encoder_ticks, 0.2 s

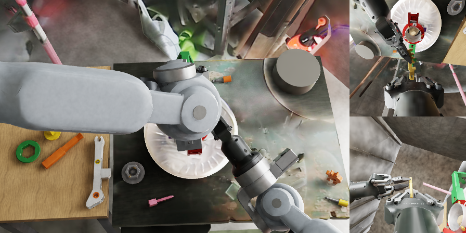R joints -51 60 -26 92 102 13 -26, 517 59 195, 70 66 28, 42 -6 -90, 8. L joints -42 -57 89 -114 28 18 65, 550 76 220, 65 0 -76, -17 98 -14, 24. Camera 92 60 959, 43 4 -90, 8 -100 0
1470,2734,1755,3093,3214,2191,1753,8,1568,1396,3064,746,2369,2249,2790,24

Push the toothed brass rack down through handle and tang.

1470,2734,1755,3093,3214,2191,1753,0,1548,1408,3052,718,2353,2247,2809,24
